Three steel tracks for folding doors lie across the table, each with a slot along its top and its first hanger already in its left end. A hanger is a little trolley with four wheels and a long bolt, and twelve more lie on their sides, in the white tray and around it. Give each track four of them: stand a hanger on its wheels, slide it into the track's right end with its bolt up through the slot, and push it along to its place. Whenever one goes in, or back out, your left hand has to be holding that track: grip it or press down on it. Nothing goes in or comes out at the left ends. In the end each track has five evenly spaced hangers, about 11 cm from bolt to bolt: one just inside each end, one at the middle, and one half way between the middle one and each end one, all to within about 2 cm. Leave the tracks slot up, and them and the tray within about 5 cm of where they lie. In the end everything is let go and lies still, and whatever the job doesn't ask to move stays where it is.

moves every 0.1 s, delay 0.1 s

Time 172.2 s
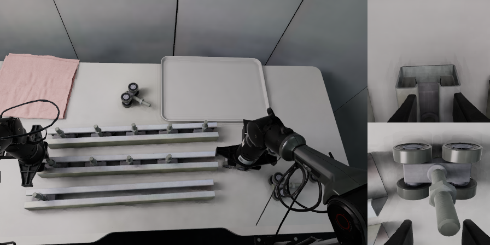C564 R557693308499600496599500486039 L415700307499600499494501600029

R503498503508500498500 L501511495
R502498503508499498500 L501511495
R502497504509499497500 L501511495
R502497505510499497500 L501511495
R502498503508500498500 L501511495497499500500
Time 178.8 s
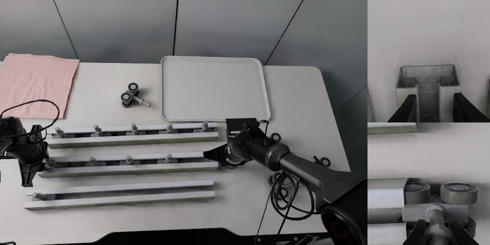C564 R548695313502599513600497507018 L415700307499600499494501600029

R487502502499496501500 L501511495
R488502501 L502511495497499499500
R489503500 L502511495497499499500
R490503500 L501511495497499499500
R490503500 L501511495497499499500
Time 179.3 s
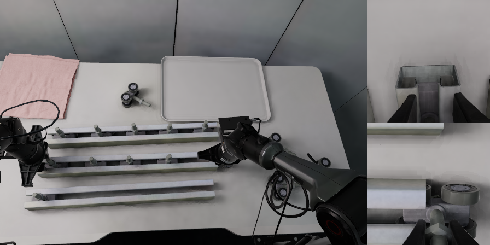C564 R544695313501599512599497512018 L415700307499600499494501600029

R490503500 L501511495
R491503499 L501511495497499500500
R491503499 L501511495
R490503499 L501511495
R491503499 L502511495497499499500
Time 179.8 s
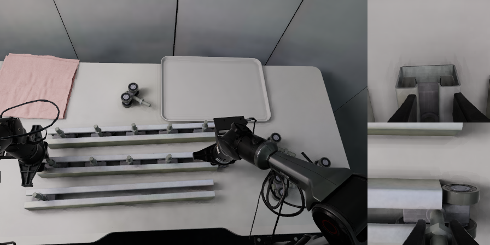C564 R541695313501599512599498512018 L415700307499600499494501600029

R490503500500502500500 L502511495497499499500
R489503500 L502511495497499499500
R491503500 L501511495497500499500
R494503500 L501511495
R496502500 L501511495
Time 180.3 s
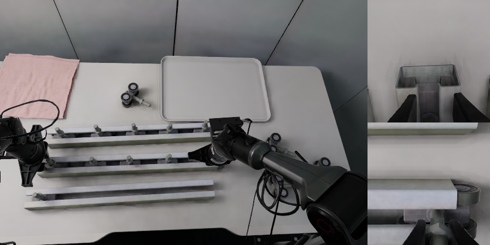C564 R538695313502599512599497510018 L415700307499600499494501600029

R497502501 L501511495497499500500
R497501501 L501511495497499500500
R497501501 L501511495497499499500
R497502501 L502511495497499499500
R498501501 L502511495497499499500
L501511495497499499500
L501511495
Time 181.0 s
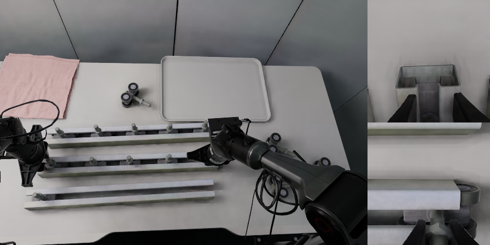C564 R538695313502599512599497510018 L415700307499600499494501600029

R493500501500500501514 L501511495497500500500
R488499502 L501511495497499500500
R483498500499500501496 L501511495497499499500
R483500496497500500491 L502511495497499499500
R489492491497500500500 L502511495497499499500
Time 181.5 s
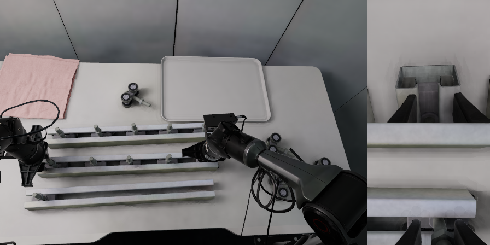C564 R532693315499599515599500511022 L415700307499600499494501600029

R495484487496501499500 L501511495497499499500
R505476484496500498508 L501511495497500499500
R512469483496500498508 L501511495
R526478487497497499500 L500497495497499500500
R538490491496494499500 L499483495497499500500
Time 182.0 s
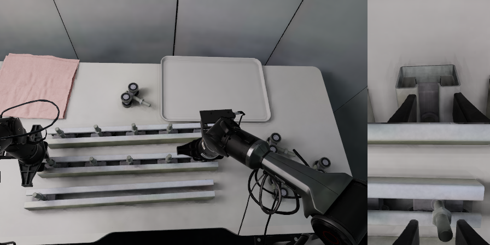C564 R531682313497599515599501512029 L415700307499600499494501600029

R542501493496493499500 L498470495497499499500
R540507492496493498500 L496457498
R536509492496493499500 L496451501
R525508493497495499500 L498464501
R529508492498494500500 L498467493
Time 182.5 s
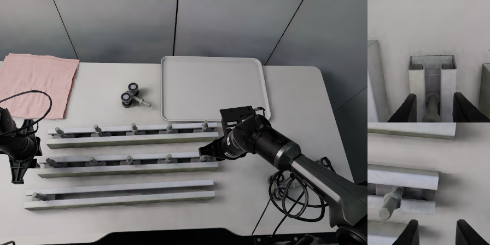C564 R544681313495599513598502521029 L414687306500600497493503600029

R536508490498493500500 L496467485
R544510487499491500500 L496476473
R546510484500491500500 L496488465500499500500
R546511484500490500500 L497499458
R545511485499490500500 L497504456
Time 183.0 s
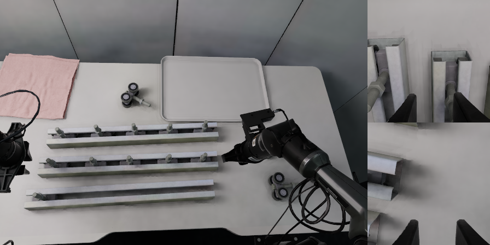C564 R560682311492599514595503531029 L413681295501600496492504600029

R544511489497490500500 L496504461500499500500
R544511492496490501500 L496503467
R544510492496490501500 L498500481
R543511489496489502500 L499498493
R542512485495489502500 L499498499
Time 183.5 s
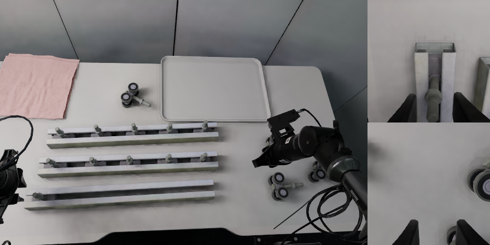C564 R579683312490598514590503543029 L413682282501600495491505599029

R541512484495489503500 L499498501
R539511482497489504500 L499498501
R538509481498489505500 L499498501
R538508483499489505500
R537507486499489504500
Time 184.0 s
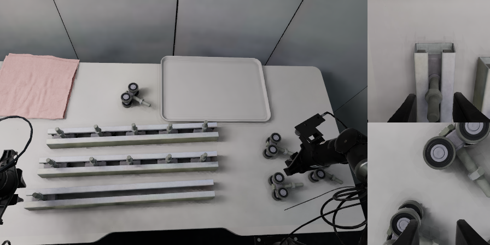C564 R598684309486598514584505554029 L412682283501600496491504599029

R537507490498489504500
R537507493497489504500
R536508492496489505500
R536508491496489505500
R535509488497490506500
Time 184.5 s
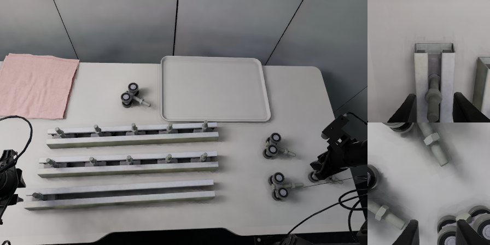C564 R616685309483598512575505565029 L412682283501600496491504599029

R531509486497491506500
R520509486497493505500
R514509486497493505500
R512509486497494505500
R511508486497495505500
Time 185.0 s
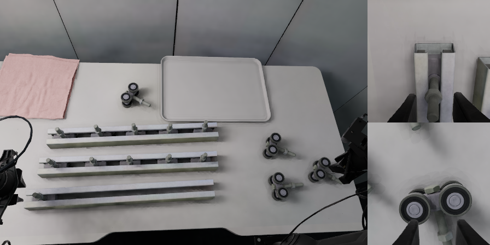C564 R629686308480597511569507572029 L412682283501600496491504599029

R508508486497496505500
R505508487497496505500
R502508488497496505500
R501507488498497505500
R500507488498497505500
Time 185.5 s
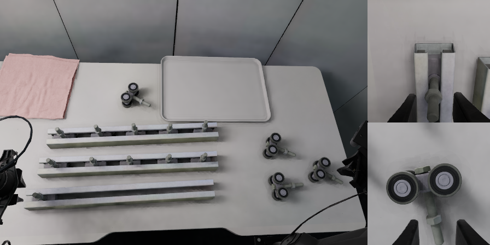C564 R634687306478597510566507575029 L412682283501600496491504599029

R500507488498497505500
R500507489498497505500
R498507490497498505500
R495506491497499505500
R493506491497499505500
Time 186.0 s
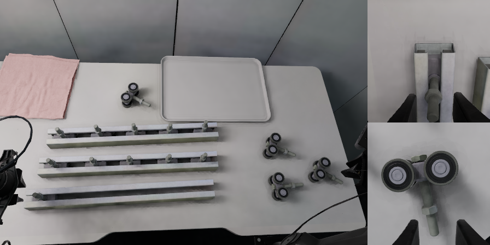C564 R637688305478597510565507576029 L412682283501600496491504599029

R493506491497499505500
R493506491497499505500
R493506492498499505500
R494505493498500504500
R495504495
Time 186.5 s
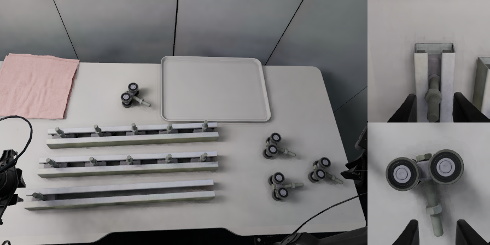C564 R636688304475596508564510576029 L412682283501600496491504599029

R495503497
R497502498
hold
hold
hold
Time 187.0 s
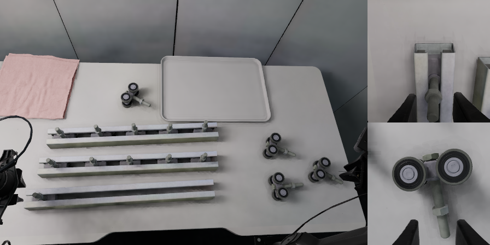C564 R635689303473596507564512576029 L412682283501600496491504599029

hold
R499509501 L500508500
R499519501 L500517501501502500500
R500531503501500499500 L500527500
R501538505 L501534497
R500537506502499498500 L501534497
R500534506502499497500 L501532497
